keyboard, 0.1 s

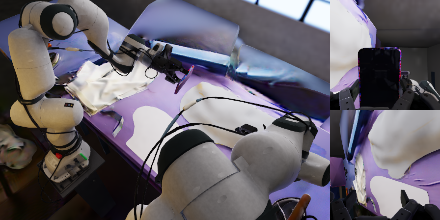R 301 822 480, -41 60 69, 32 80 -51, 84. L 98 795 793, 84 17 -51, 14 -99 -8, 73. Camera 1060, 0 80 60, 100 0 0

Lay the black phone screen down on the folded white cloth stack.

R> a19 r1 w21 i4 e1 j2 z5 L> x40
